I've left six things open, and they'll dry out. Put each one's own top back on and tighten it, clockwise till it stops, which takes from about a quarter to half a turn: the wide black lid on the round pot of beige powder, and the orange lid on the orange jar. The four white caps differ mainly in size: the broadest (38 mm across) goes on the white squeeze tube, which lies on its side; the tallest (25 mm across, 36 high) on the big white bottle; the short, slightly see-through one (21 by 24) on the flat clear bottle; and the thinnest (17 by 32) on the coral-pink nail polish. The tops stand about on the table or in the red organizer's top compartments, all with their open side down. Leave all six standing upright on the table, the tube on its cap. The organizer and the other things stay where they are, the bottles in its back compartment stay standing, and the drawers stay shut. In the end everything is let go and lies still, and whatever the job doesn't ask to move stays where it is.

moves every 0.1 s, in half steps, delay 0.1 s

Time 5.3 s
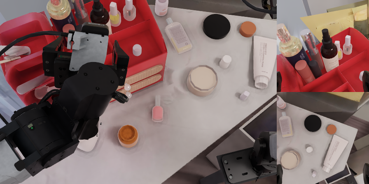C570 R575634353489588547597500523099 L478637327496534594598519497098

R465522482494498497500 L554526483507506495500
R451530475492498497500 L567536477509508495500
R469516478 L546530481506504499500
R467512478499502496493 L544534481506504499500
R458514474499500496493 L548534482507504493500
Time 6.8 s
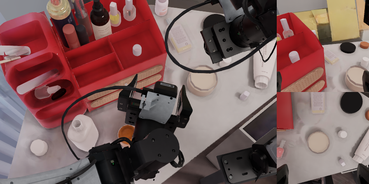C570 R544651336488595530592499540084 L512659315520521596598506479098

R459526481497502495495 L534544469505508507500
R454526474499502496495 L539540464508510501500
R443532466496498497500 L551552454508512501500
R461524479 L534546465505508507500
R461524477500502498500 L529546462505508507500
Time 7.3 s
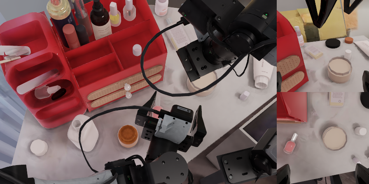C570 R532658329489596524589499545080 L523670307529517594595506469098

R456528470500500498500 L532540457508510499500
R448534461501498496500 L538552446508514499500
R464526474501500496500 L526550458507510507500
R464526476502502498500 L522548455507510507500
R456528472502500500500 L523544449508510501500
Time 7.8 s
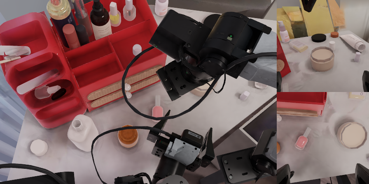C570 R524663322490597522587498549080 L529677300538512592592504462098

R448536461502498498500 L527556438508514503500
R464528472 L518548454505510507500
R466528472504500499500 L512546453507510505500
R458528471 L511542445508512499500
R450536461504498499500 L514558431508516503500
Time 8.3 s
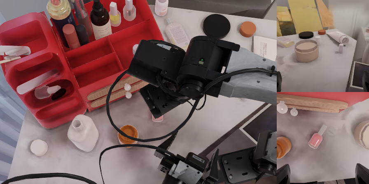C570 R513670313488597521584499554080 L535686288548506588588500452098

R466530474 L509550449507512507500
R467530470506500501500 L506522475503506505500
R462532463508500503500 L507498495502502498500
R455538454506498501500 L512486500501502494500
R473530471 L513486498
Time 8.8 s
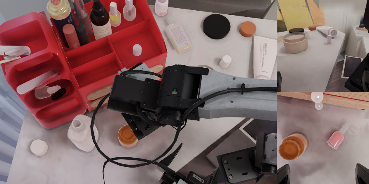C570 R505676304487597521582499557080 L536692282553505585585503447098

R478524476506502501500 L511488498
R477520478508502503500 L510488500
R476522474506500501500 L510488500
R481522479 L510488500
R484518485506502501500 L510488500
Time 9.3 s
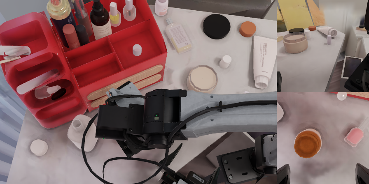C570 R500682297487597521581498559080 L536692282553505585585503447098

R486512489506502503500 L510488500
R487510492506500503500 L511488498
R489512492506500501500 L511488498
R490504496504500503500 L508490499
R492496499501500504500 L508492499
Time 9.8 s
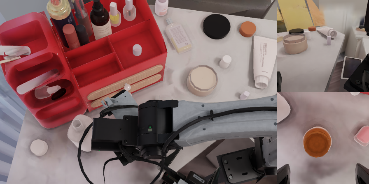C570 R498684294485597521580499560080 L536691282553505585585502447098

R492490501 L508492499
R492492501 L508492499
R492492501 L508492499
R492492501 L508492499
R492492501 L506494499
R492490501
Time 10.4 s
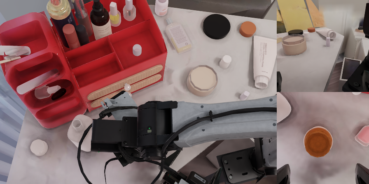C570 R497684294485597521580499560080 L537690282553504585585501447098

R492492501
R492492501
R492492501
R492492501
R492492501
R492492501
R494492501
R494492501
R493492503
R493492503
R491514505500500500500
R490538509
R494558513501500494508
R510574514500500488508
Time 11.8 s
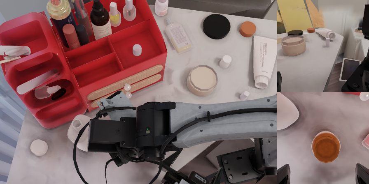C570 R493685294480596521580503560081 L538690282553504585585501447098

R518568515500500486500
R519558518500500488500
R517550519500500490500
R519548518500498488500
R522544516500498488500
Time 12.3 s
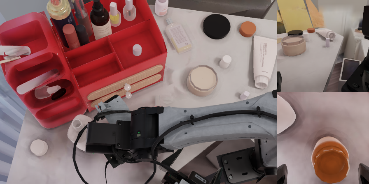C570 R492694295481596521581502559087 L538690282553504585585501447098

R520542514500498490500
R520538514500498490500
R516532513499498492500
R510526512499498494500
R512522512
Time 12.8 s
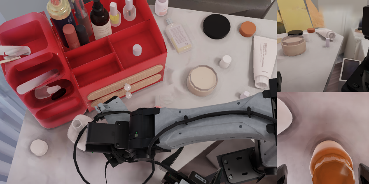C570 R491697295481596522580503559087 L538690282553504585585501447098

R516522511499498492500
R519522509499498492500
R519522509499498492500
R521522510499500492500
R521522510500500490500
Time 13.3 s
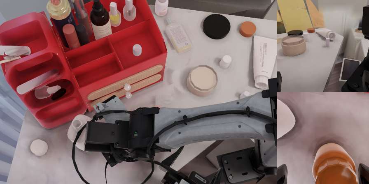C570 R490697296479595522580504560087 L538690282553504585585501447098

R521522510500500490500
R521522510500500490500
R521522510500500490500
R521520510499500492500
R521520510499500492500
R521520510499500492500
R521520510499500492500
R521520510499500492500
R517516507499498492500
R510510504499498494500
R506508501
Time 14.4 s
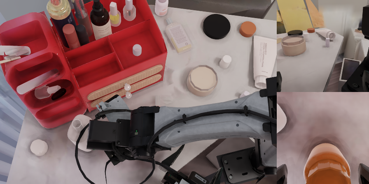C570 R492699297482596522581502559087 L538690282553504585585501447098

R506506499
R504504499
R504504499
R504504501
R504504501
R504504501
R504504499
R504504499
R504502499
R504502499
R504502499
R504502499
R504502499
R504502499498500498460
R502502498498500500460
R500502500500500500460
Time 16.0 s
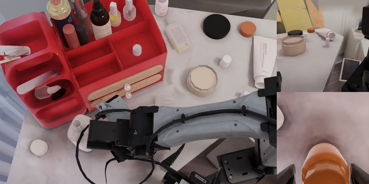C570 R492700297483596521580501560059 L538690282553504585585501447098

R500502500500500500460
R500502500500500500460
R500502500500500500460
R498472500500498502490
R496442499499498504490
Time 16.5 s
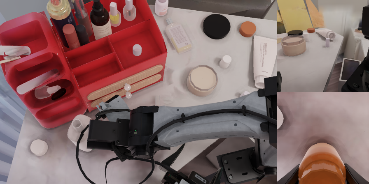C570 R492700297483596521580501560051 L538690282553504585585501447098

R490420498499498508490
R503416496495492517490
R521418494490486523490
R553430489488482520490
R551458488490484510490
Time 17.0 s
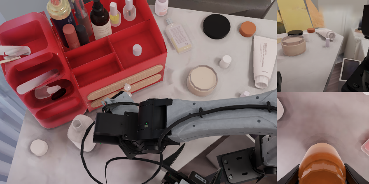C570 R500690296482597516577504563051 L538690282553504585585501447098

R551464501488482512490
R550456517487480516490
R558444526488478522490
R556440530489474527490
R556446530490472525490
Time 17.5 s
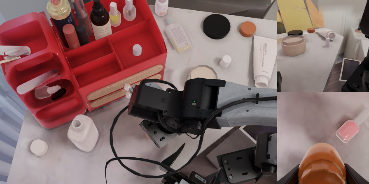C570 R512685301476597508573513567051 L538690282553504585585501447098

R556452528490470523490
R560468518490470523490
R563480509490468525490
R565488501488468524490
R560498484487468526490
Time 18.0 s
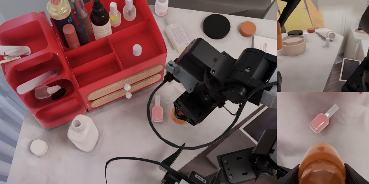C570 R530681310467594497566526571051 L538690282553504585585501447098

R552508466485468526490
R550516456485468526490
R536518443485470530490
R524518433486472534490
R517518426486476534490
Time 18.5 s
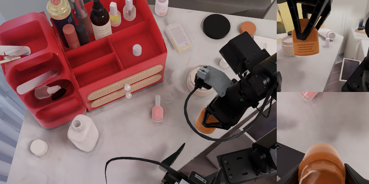C570 R543687304461590482557540572051 L538690282553504585585501447098

R491500423491482529490
R469486430496486524490
R460476436497492518490
R468482450492502511490
R471482458491508507490
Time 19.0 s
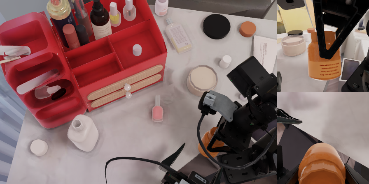C570 R543689290454585475543546578051 L538690282553504585585501447098

R474482465493512505490
R478482472495512503490
R483486479496514499490
R487488483498512500490
R486486485500512502490
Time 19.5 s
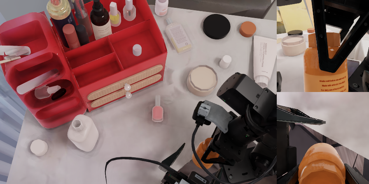C570 R539687284453584474543548577051 L538690282553504585585501447098

R488486490500510502490
R487484494497508506490
R487478496497504508490
R487478496496500510490
R487478496498500510490
